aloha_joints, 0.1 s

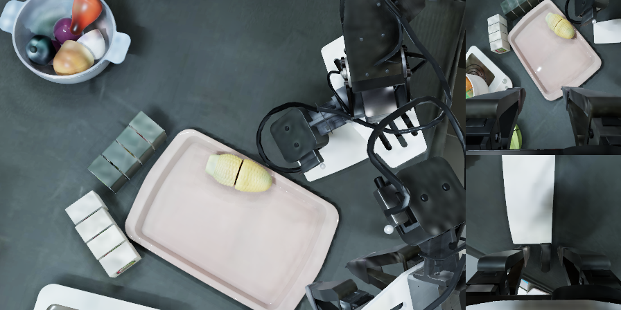R joints 33 10 33 19 48 71, -234 -229 12, -20 -15 -97, 65 -76 -2, 37. L joints -33 46 -55 33 107 -62, -196 -13 178, 53 -17 -83, -72 -60 -34, 38. Camera -107 23 717, 4 -22 -97, -97 -24 1
[-0.575, 0.801, -0.952, 0.575, 1.863, -1.078, 0.59, 0.583, 0.182, 0.569, 0.338, 0.836, 1.233, 0.57]

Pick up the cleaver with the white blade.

[-0.575, 0.801, -0.952, 0.575, 1.863, -1.078, 0.58, 0.584, 0.204, 0.582, 0.342, 0.825, 1.229, 0.58]
